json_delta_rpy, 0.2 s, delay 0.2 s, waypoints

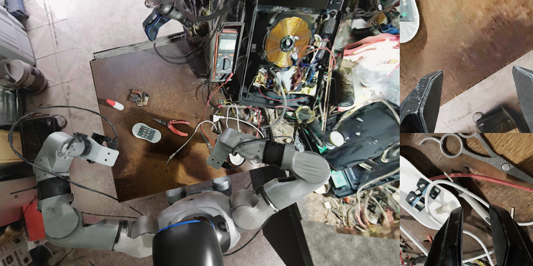R 191 -143 66, -2 5 -100, 71 70 2, 19. L 272 241 102, -12 -13 -98, -80 60 2, 54. Camera 199 -59 705, 8 -3 -100, -26 -96 1

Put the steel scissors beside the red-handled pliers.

{"right": {"position": {"x": 3.7, "y": 13.5, "z": 0.0}, "rotation": {"roll": -0.7, "pitch": -0.8, "yaw": 20.2}, "grip": 0.23}, "left": {"position": {"x": 1.1, "y": -0.3, "z": 0.0}, "rotation": {"roll": -0.4, "pitch": -0.2, "yaw": -0.3}, "grip": 0.66}}
